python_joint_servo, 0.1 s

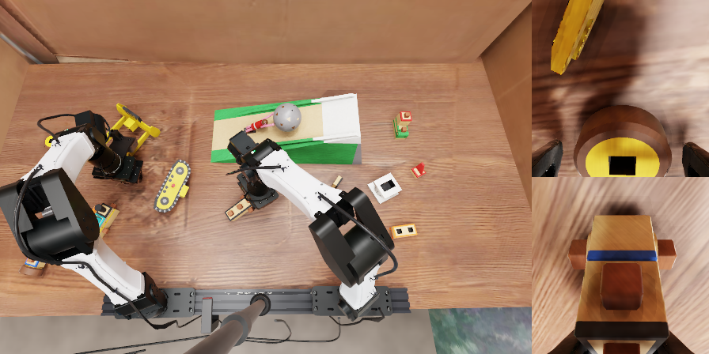R joints 38 112 79 -59 -13 96, 266 1 54, -11 17 -98, -85 -53 0, 31. L joints 19 116 78 -52 -1 26, 345 372 18, 0 0 -100, -13 -99 0, 71. Camera 53 -33 850, 33 0 -95, -1 -100 0
right.servo_j([0.670, 1.952, 1.387, -1.024, -0.220, 1.677])
right.gripper.move(0.031)
left.servo_j([0.323, 2.031, 1.353, -0.899, -0.012, 0.457])
left.gripper.move(0.071)

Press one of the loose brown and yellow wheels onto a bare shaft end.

right.gripper.move(0.000)
left.servo_j([0.322, 2.028, 1.359, -0.898, -0.009, 0.462])
